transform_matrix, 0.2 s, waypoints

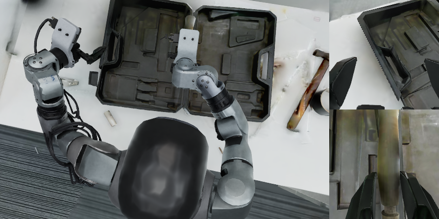R 343 31 88, 60 8 -79, 12 -99 -1, 24. L 286 286 163, 75 -30 -59, -36 -93 2, 82. Camera 95 22 797, 10 3 -99, 27 -96 -1
right matrix: 0.788 0.120 0.604 0.343 0.089 -0.993 0.081 0.031 0.610 -0.010 -0.793 0.088; gripper: 0.024
left matrix: 0.554 -0.356 0.753 0.286 -0.195 -0.934 -0.298 0.286 0.810 0.018 -0.587 0.163; gripper: 0.082

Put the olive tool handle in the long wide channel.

right matrix: 0.778 0.139 0.613 0.348 0.106 -0.990 0.090 0.063 0.620 -0.005 -0.785 0.087; gripper: 0.000
left matrix: 0.553 -0.355 0.753 0.286 -0.195 -0.935 -0.298 0.286 0.810 0.018 -0.586 0.163
